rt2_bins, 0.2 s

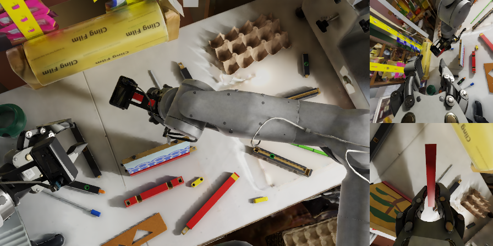R 555 -61 122, 48 21 -85, 69 -69 22, 19. L 451 107 395, 45 -80 -40, -79 -14 -60, 37. Camera 200 2 1063, 28 -12 -95, -39 -92 0

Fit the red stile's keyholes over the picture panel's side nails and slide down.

0 124 112 145 126 112 139 249 128 128 128 128 128 128 175
